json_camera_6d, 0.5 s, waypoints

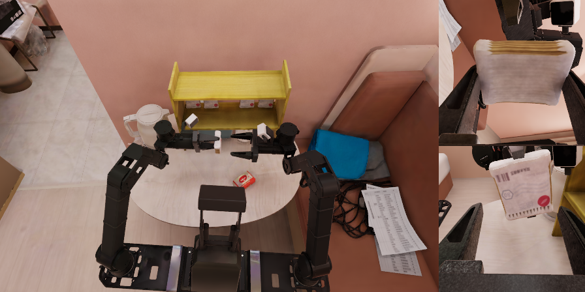R 52 -4 933, -100 -5 5, 6 -82 57, 71. L -8 -9 935, 100 3 -5, -4 -33 -94, 73. Camera 1010, -2 -57 -82
{"right": {"position": [0.052, -0.004, 0.933], "rotation": [-0.012, -0.568, -0.823, 0.064, -0.822, 0.566], "gripper": 0.071}, "left": {"position": [-0.008, -0.009, 0.935], "rotation": [0.047, -0.945, 0.324, -0.035, -0.325, -0.945], "gripper": 0.073}}

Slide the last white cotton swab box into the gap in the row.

{"right": {"position": [0.036, -0.007, 0.936], "rotation": [-0.041, -0.551, -0.834, 0.064, -0.834, 0.548], "gripper": 0.086}, "left": {"position": [-0.008, -0.009, 0.935], "rotation": [0.055, -0.861, 0.506, -0.027, -0.508, -0.861], "gripper": 0.032}}
